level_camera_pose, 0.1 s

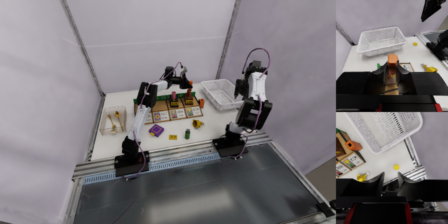R 462 528 714, 16 82 54, 96 0 -28, 44. L 174 556 901, 100 6 -2, -2 1 -100, 20. Camera 756, 0 68 74, 100 0 0
R616632429516582554596500472044 L544639475600506498498501400020

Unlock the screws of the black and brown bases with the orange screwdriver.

L543639475600506498498501400000
